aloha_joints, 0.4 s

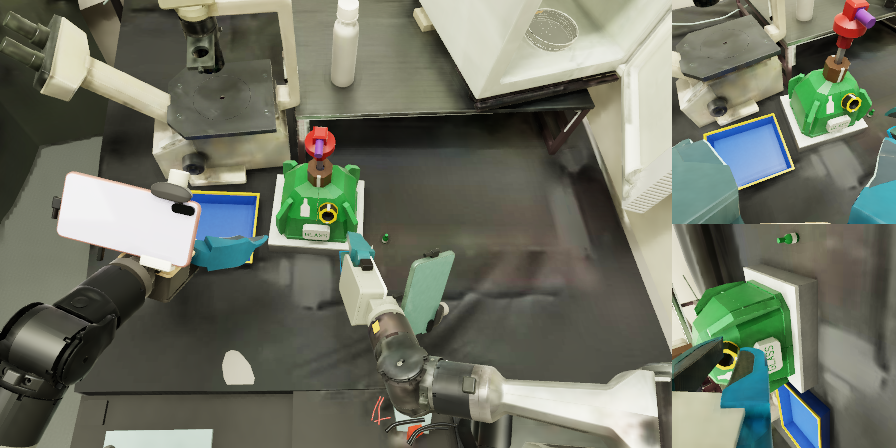R joints 72 71 -37 -65 57 -17, 304 -88 142, 80 4 -60, -59 18 -79, 16. L joints -27 59 -65 6 47 134, 322 119 260, 73 -37 -57, -46 -89 -2, 26. Camera -2 10 846, 45 -10 -89, -12 -99 5
[-0.475, 1.024, -1.143, 0.102, 0.827, 2.339, 0.19, 1.257, 1.233, -0.652, -1.127, 0.989, -0.295, 0.12]

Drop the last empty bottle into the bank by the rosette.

[-0.475, 1.024, -1.143, 0.102, 0.827, 2.339, 0.19, 0.929, 1.037, -0.690, -0.623, 0.858, -0.769, 0.13]
